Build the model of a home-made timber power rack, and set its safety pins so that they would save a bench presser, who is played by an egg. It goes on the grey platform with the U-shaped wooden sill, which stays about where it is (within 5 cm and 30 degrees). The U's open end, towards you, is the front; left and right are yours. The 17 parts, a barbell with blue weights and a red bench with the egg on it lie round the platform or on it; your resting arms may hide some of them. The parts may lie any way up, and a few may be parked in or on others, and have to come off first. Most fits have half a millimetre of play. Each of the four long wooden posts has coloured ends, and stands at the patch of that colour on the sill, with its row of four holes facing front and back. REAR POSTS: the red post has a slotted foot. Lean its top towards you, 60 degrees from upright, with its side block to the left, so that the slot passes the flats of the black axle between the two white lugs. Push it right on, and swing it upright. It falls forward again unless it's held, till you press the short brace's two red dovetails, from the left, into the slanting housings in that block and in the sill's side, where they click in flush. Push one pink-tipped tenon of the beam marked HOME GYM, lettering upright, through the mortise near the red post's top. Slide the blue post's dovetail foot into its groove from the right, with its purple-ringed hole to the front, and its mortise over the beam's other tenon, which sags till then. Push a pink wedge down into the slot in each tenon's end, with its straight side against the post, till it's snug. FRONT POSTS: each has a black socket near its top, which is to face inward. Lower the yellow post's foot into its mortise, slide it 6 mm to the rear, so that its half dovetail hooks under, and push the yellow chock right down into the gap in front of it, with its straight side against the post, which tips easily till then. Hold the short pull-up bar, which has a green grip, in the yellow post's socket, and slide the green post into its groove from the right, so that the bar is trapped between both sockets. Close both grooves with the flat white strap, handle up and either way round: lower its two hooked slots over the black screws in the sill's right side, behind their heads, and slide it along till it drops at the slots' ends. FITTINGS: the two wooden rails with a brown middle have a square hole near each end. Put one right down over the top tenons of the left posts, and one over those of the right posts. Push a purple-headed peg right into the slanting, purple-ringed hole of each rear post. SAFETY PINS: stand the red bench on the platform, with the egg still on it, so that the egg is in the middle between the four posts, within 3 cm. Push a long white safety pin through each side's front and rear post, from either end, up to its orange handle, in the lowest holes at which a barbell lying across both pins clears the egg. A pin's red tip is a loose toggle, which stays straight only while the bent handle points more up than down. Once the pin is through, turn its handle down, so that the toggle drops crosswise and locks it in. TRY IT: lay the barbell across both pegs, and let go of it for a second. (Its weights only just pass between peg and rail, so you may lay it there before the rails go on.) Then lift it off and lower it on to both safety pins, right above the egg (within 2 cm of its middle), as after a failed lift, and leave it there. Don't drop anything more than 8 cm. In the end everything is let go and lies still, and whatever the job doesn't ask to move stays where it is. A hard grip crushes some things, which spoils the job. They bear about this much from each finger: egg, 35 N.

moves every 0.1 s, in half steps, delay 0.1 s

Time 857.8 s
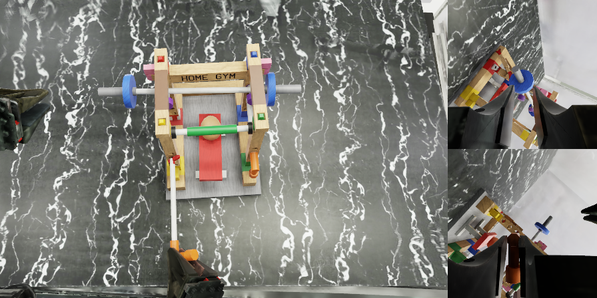C570 R480671266436552557435424496014 L431639324514557581517418555018

hold
R500500506
R501500512
R501500512
R499500512498498500490
R499502514
R499502514
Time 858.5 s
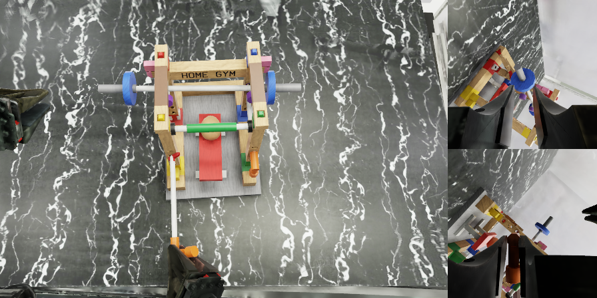C570 R480671268436552556435424496014 L431639324514557581517418555018

R499502512
R501500512
R503498512
R503498512
R503498512
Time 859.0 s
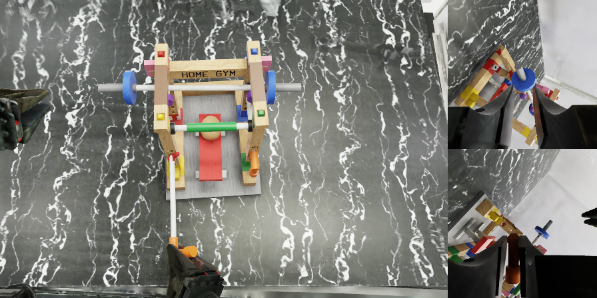C570 R480672268435553554435424496014 L431639324514557581517418555018

R503498512
R503498512502506502490
R505498512502506500490
R505496512502506500490
R505498512502506500490
R505498512502506500490
R505496512502506500490
R505498512502506500490
R502498502502502500490
R500498494500500500490
R501498488
R501496482
R503496480498498500490
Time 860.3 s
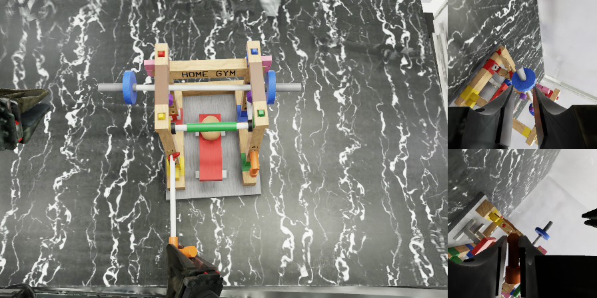C570 R479672268435553554435424496014 L431639324514557581517418555018

R505496478
R507496476
R507502474
R507508478
R509508486498502494490
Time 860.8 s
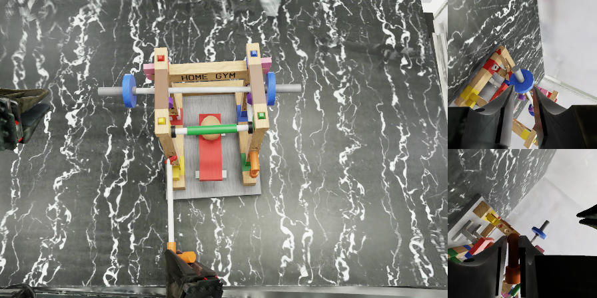C570 R479670265433552552436423495014 L431639324514557581517418555018

R507506490498502494490
R508506492
R506504492
R504502492
R502500492
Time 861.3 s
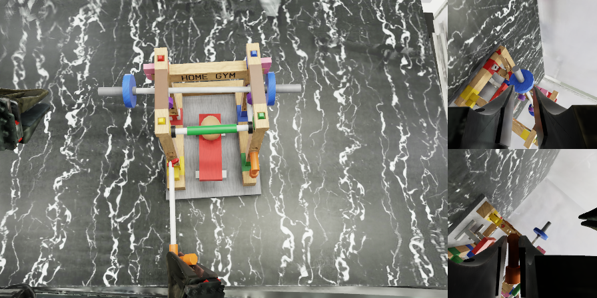C570 R480672264434554552434425496014 L431639324514557581517418555018

R500498494
R498494498
R496492500
R494490500
R494490500
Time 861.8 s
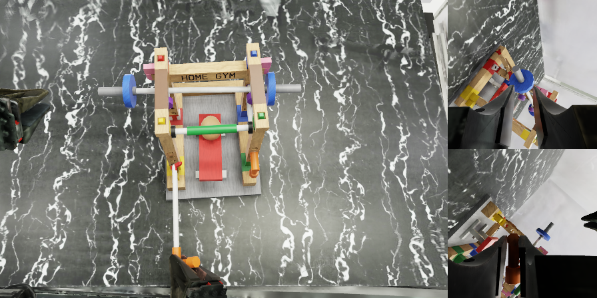C570 R481672264436556552433426497014 L431639324514557581517418555018

R494490500
R494494498
R496496498
hold
hold
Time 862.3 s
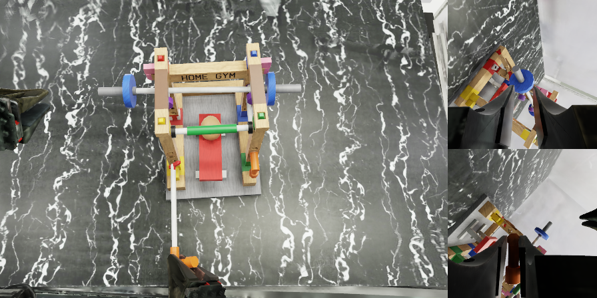C570 R480671263435555552435424497014 L431639324514557581517418555018

hold
R492504490494496500490
R483508481488494499490
R464512468474490495490
R452522456464486492490
R449526475457488488490
R458534492457492486490
R470536508459496484490
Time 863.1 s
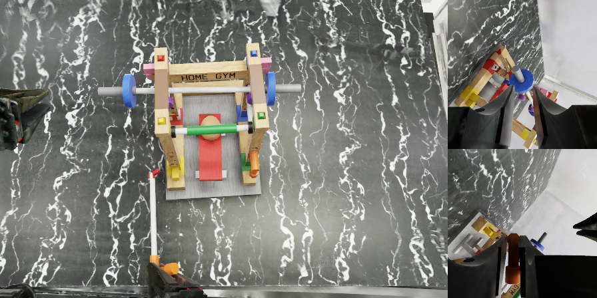C570 R470667261432561540436423507014 L431639324514557581517418555018

R483534511467498486490
R480520499461500488490
R473504489455500490490
R479504487462500492490
R491516488472500491490
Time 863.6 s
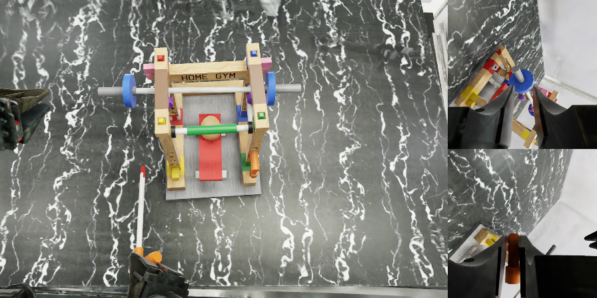C570 R464663263432566532437425522014 L431639324514557581517418555018

R509540486481496487490
R513548487487496485490
R510540492489496489490
R506536494492496490490
R506530496494498490490
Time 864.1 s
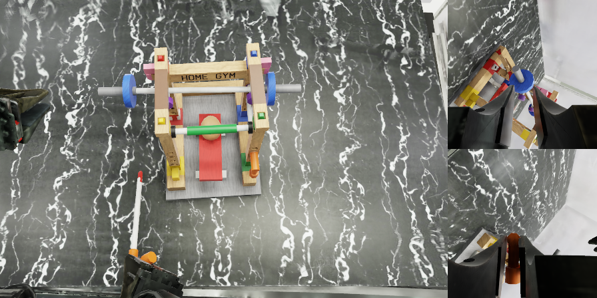C570 R464666261435571527434429526014 L431639324514557581517418555018

R506522498496498494490
R504512498
R502504500
hold
hold
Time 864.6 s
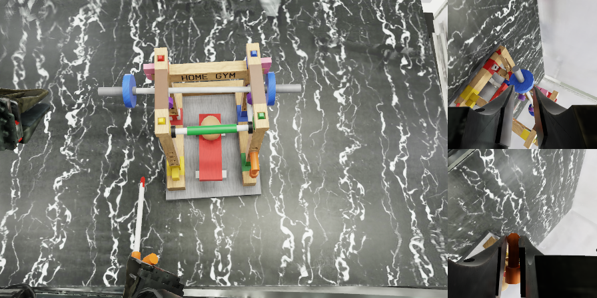C570 R465668261436572525433431527014 L431639324514557581517418555018

hold
hold
R516508499516500501490
R526512497530498502490
R542512494544498504490
R544490494555498509490
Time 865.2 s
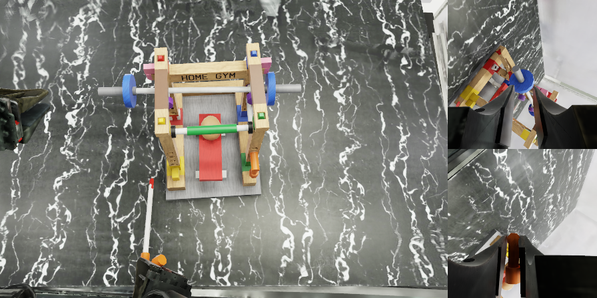C570 R471676260440574529429433522014 L431639324514557581517418555018

R522464503545500516490
R517452511543504518490
R513452515539506518490
R521462511537506516490
R522468507533504512490
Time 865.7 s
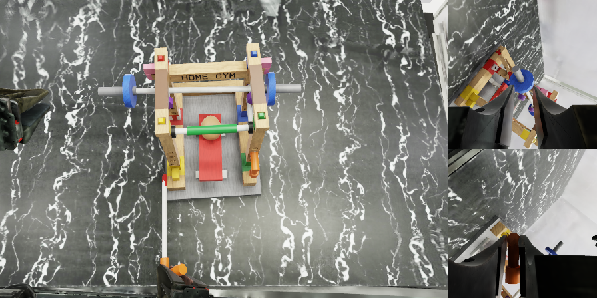C570 R477676259437565543430428506014 L431639324514557581517418555018

R514464507527504511490
R507462514523504511490
R501462518519504511490
R503468522516504509490
R505472524514504507490
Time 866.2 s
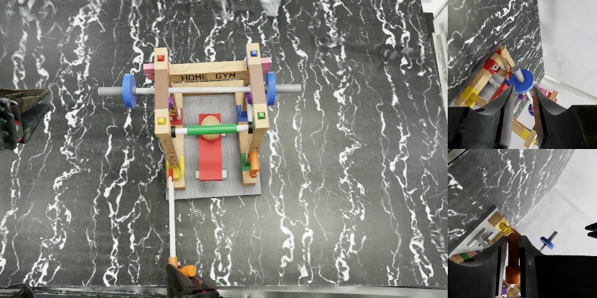C570 R479675260436560548432427500014 L431639324514557581517418555018

R505472524512504507490
R503470520512504507490
R499470514510502507490
R498472508510502507490
R498474508508502508490
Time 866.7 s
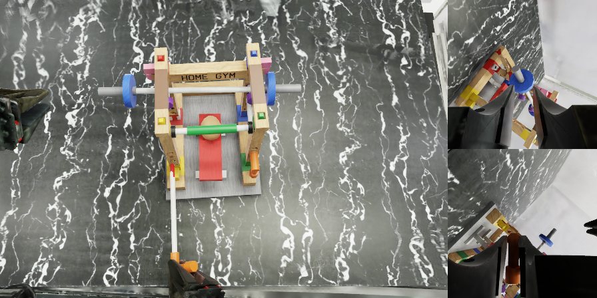C570 R480675262435558549432426498014 L431639324514557581517418555018

R500476508508502506490
R500476508508502506490
R500478508506504506490
R500484506506504504490
R500494504
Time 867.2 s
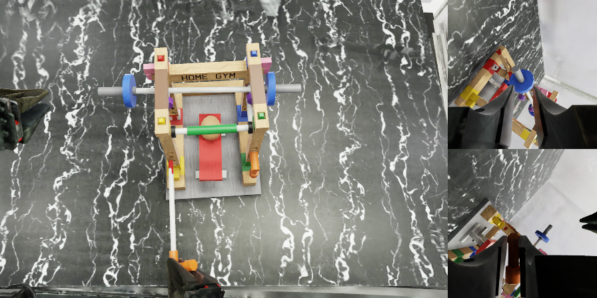C570 R480672263434555552435424497014 L431639324514557581517418555018

hold
hold
hold
R498504498
R498504498
hold
R498504498
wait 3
R500502498
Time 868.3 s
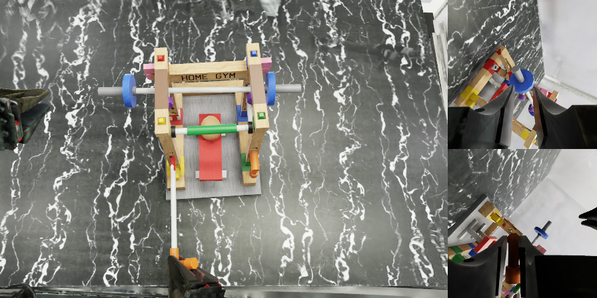C570 R480672263435554553434425496014 L431639324514557581517418555018

R500500496498498500490
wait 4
R500500502
R500500506
R498500508
R499498512
R499498514
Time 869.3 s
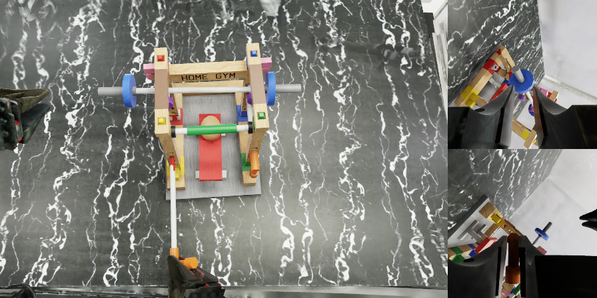C570 R480672264435555553434425497014 L431639324514557581517418555018

R499496514
R499496512
R501494512
R501492512
R503492514
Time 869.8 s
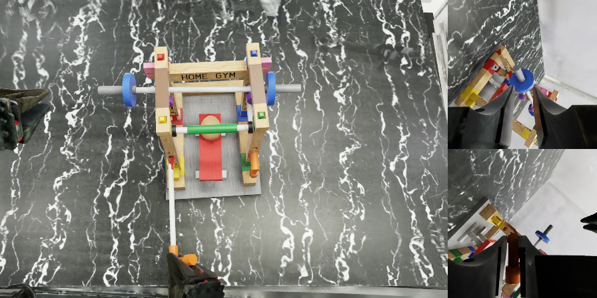C570 R480673264434556551434425497014 L431639324514557581517418555018

R503492512
R503492512
R503490512
R503490510
R503490510
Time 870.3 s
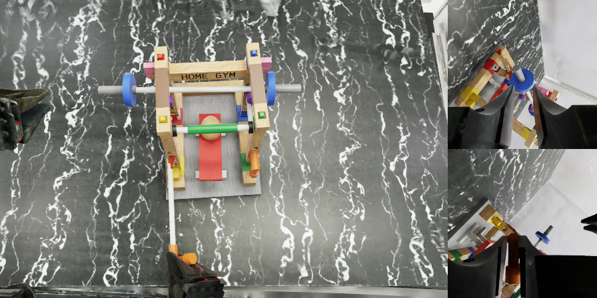C570 R480673265434556550434425497014 L431639324514557581517418555018

R502492508
R502492508
R502492506
R502492506
R502492506
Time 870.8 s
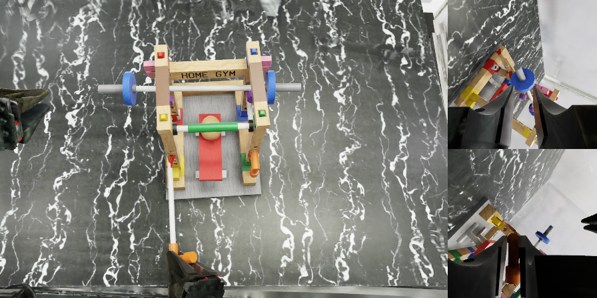C570 R480673265434556550434425497014 L431639324514557581517418555018

R502492506
R502492504
R500494504
R500494502
R500496502
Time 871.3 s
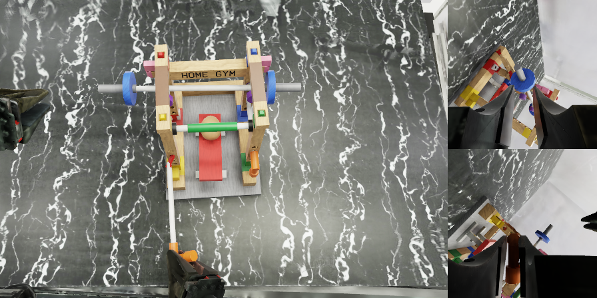C570 R480672266434555551434425497014 L431639324514557581517418555018

R500496502
R500496502
R500496502
R500496502
R500496502
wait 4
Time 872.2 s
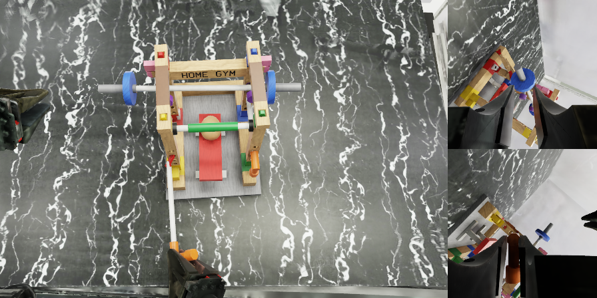C570 R480672266434555552434425497014 L431639324514557581517418555018

hold
hold
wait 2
R499498490
R501498480
R501498480
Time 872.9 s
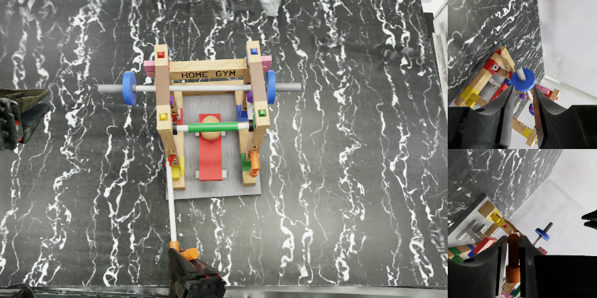C570 R480671266435554553434425496014 L431639324514557581517418555018

R503498478
R505500478
R505502476496500500490
R505506480
R503516482492496496490
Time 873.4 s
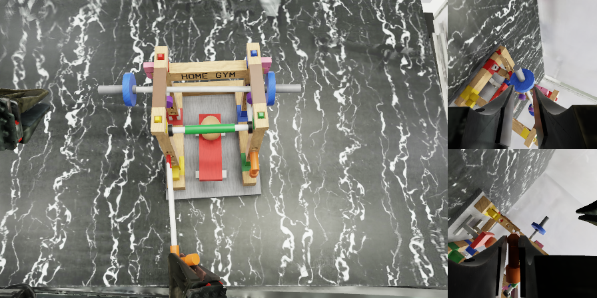C570 R481668264434550556436423495014 L431639324514557581517418555018

R499524482490494495490
R497528484488492495490
R495528490488492495490
R496530492488492495490
R495530488488492495490
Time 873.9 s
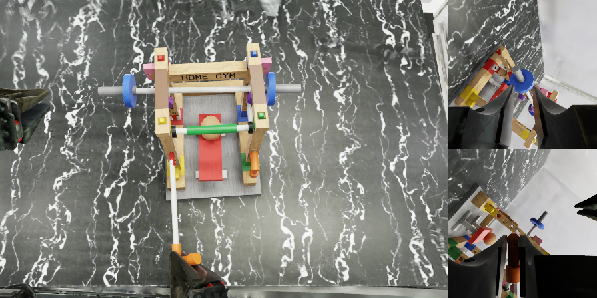C570 R481667265435549558437423495014 L431639324514557581517418555018

R495530486488490493490
R495532484488490493490
R495532484488490493490
R495532484488490493490
R495530484488490493490
R495530484488490493490
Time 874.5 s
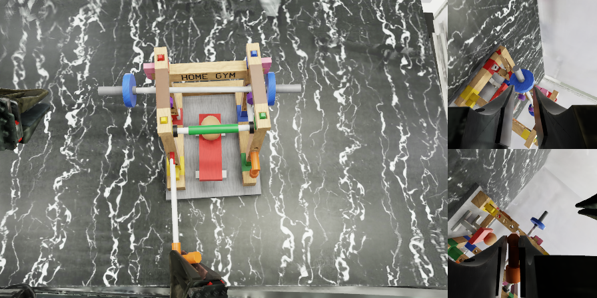C570 R481667265435550557437422495014 L431639324514557581517418555018

R497528484490492493490
R499524488492494494490
R502520492494496494490
R504514496
R504508498
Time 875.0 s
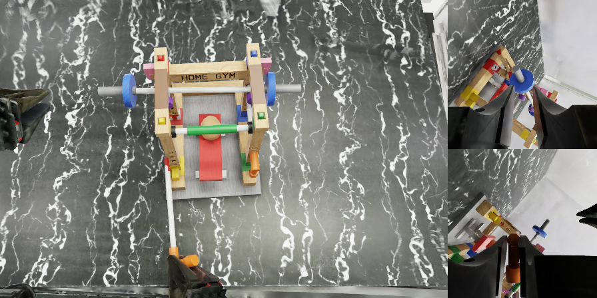C570 R480670263434554552435424496014 L431639324514557581517418555018

R504506502
R504502502
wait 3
R500502498502508500490
R496502496504512500490
R496502496504512500490
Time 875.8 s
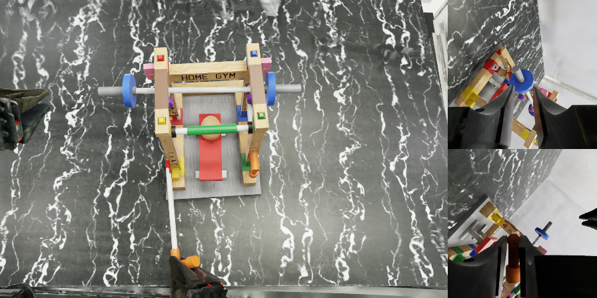C570 R481674263436556553433426498014 L431639324514557581517418555018

R494490498504510504490
R490476503504508508490
R488470503505506510490
R486470501504504508490
R486472501504502508490
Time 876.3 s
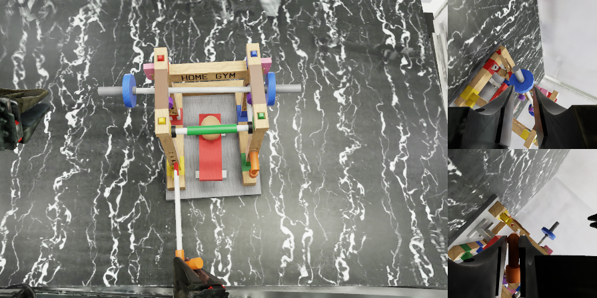C570 R482675263438556555432426499014 L431639324514557581517418555018

R486474499502502508490
R490480501502502506490
R494488500
R498494500
hold
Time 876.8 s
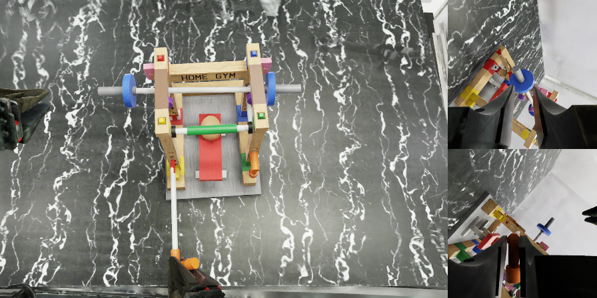C570 R481671263437554557435424499014 L431639324514557581517418555018

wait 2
R500500504
R500500508
R499500512
R499500514
R497500516
R495500516
R495500514
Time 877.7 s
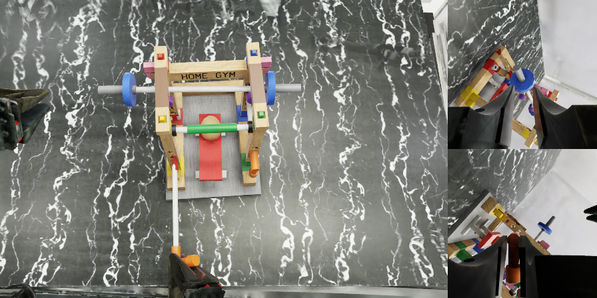C570 R481671264438554557435424500014 L431639324514557581517418555018

R497500512
R499498512
R501498514504500500490
R501498514
R501498512
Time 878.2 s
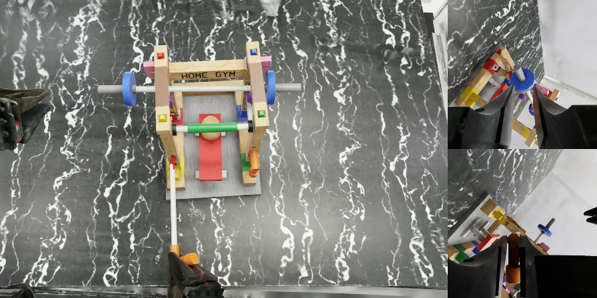C570 R480671265437554556435424500014 L431639324514557581517418555018

R501498512
R503500512
R503500510
R502502508
R502504502
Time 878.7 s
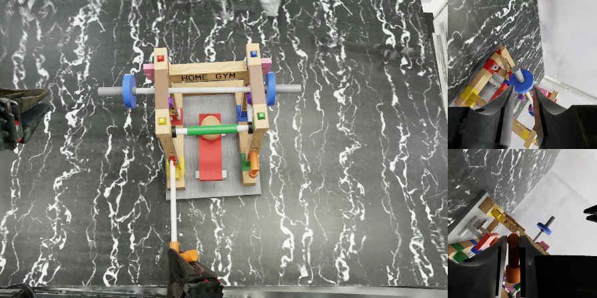C570 R480671266437553557435424500014 L431639324514557581517418555018

R502504502
hold
hold
hold
R502504498
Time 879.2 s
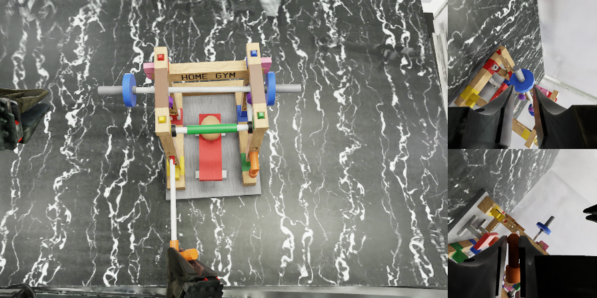C570 R480671266437553557435424499014 L431639324514557581517418555018

R502504498
hold
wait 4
R500502504
R501500510
R501500514
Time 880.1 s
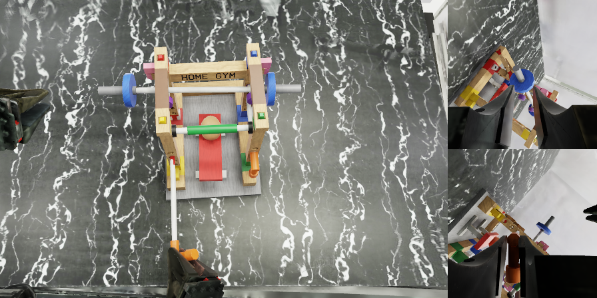C570 R480671267437553557435424499014 L431639324514557581517418555018

R499500518
R499500518
R499500516
R499500510
R498500506
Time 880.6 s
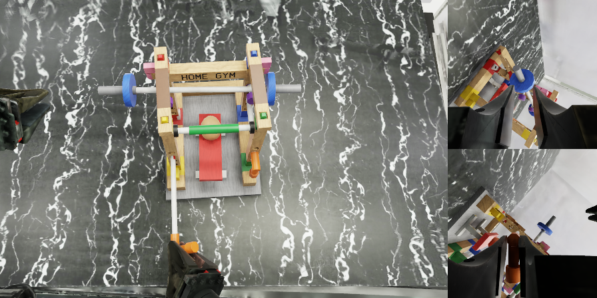C570 R480671270437553557435424499014 L431639324514557581517418555018

hold
hold
R499500510
R499500518
R499500524502500502490
R497500526
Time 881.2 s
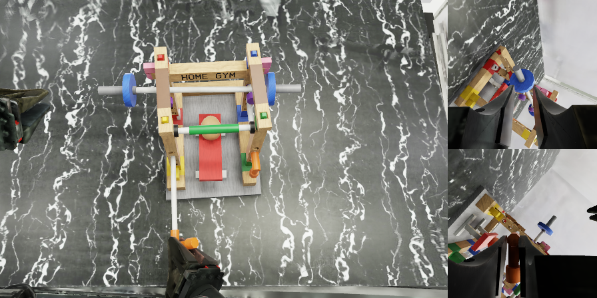C570 R480671272437553557435424499014 L431639324514557581517418555018

R498500530
R496498534
R496498536
R496498536
R494498536
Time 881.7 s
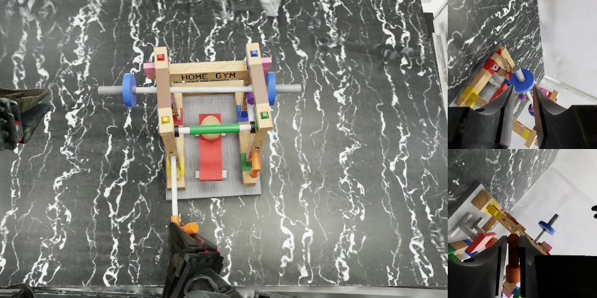C570 R480672278437552558435424498014 L431639324514557581517418555018

R494498538
R492498536
R492496532
R491496526
R493496518
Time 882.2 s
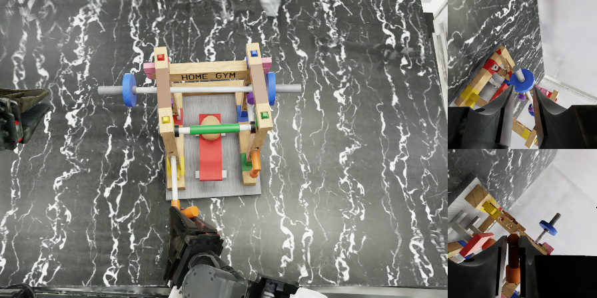C570 R480672285437552558435424496014 L431639324514557581517418555018

R493496516
R491496518
R491496520
R491496522
R493496516
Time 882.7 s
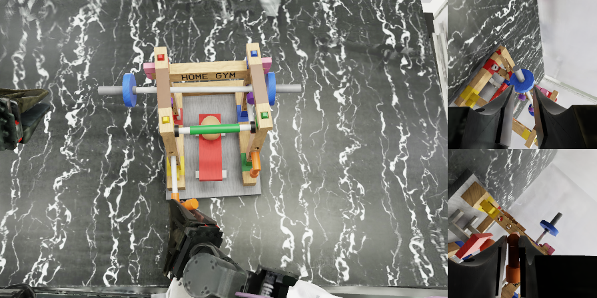C570 R480672288437551558435424496014 L431639324514557581517418555018

R493496510
R492496506
R492496504
R492496504
R492496504
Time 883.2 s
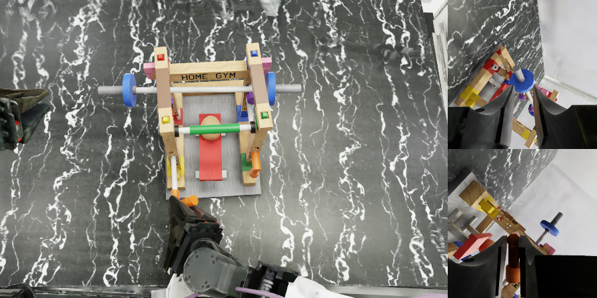C570 R480672289437551558435424496014 L431639324514557581517418555018

R494496502
R496496500
R496498498
R496498498
hold
